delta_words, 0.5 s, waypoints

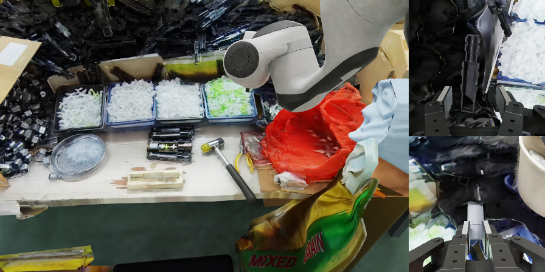R 143 590 790, 24 66 71, 95 -1 -32, 14. L -277 465 872, -2 99 17, 20 17 -97, 50. Camera 727, -1 72 69, 100 2 0

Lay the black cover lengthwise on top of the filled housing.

R left 13 up 25 near 47 tipaway 1 cw 1 close 14 L right 0 close 1
